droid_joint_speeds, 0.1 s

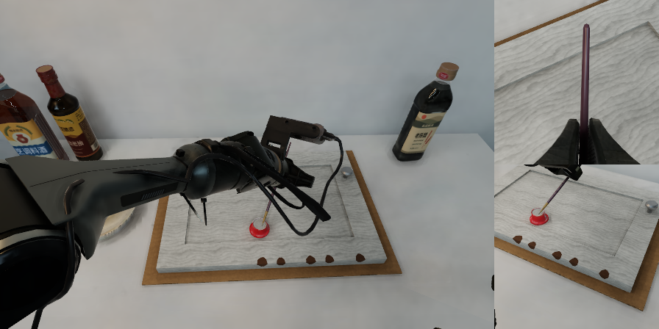R joints 29 0 -16 -1 46 0, 126 -222 199, 77 45 -45, 51 -86 0, 99. L joints -44 118 -84 30 21 -44, 421 -47 102, 60 -30 -75, -43 -90 1, 4. Camera 17 15 540, 70 1 -72, -1 -100 -2

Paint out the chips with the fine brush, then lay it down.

[0.00, 0.00, 0.00, 0.00, 0.00, 0.00, 0.00, 0.01, 0.00, -0.01, -0.03, 0.00, 0.04, 1.00]
